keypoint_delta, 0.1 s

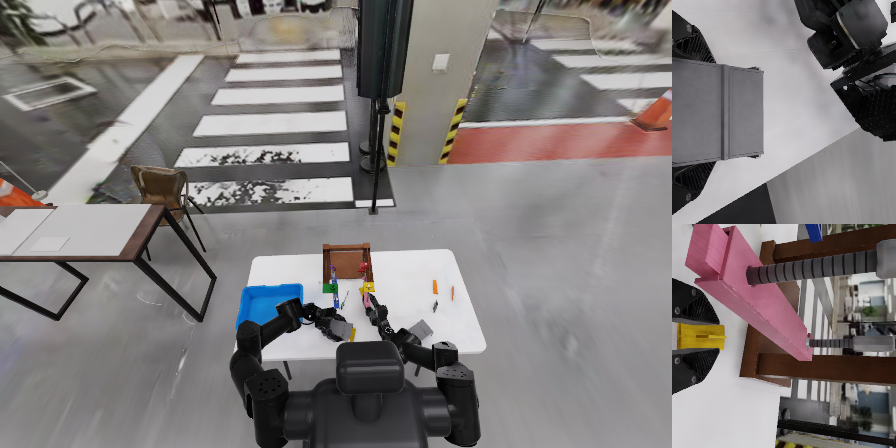R 121 1339 641, -31 26 91, 95 0 32, 21. L -5 1353 467, 69 70 -17, -24 1 -97, 72. Camera 1376, -2 76 65, 100 3 0

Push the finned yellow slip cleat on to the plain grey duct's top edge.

R496504511505500503497500500 L500500500510500539490500460
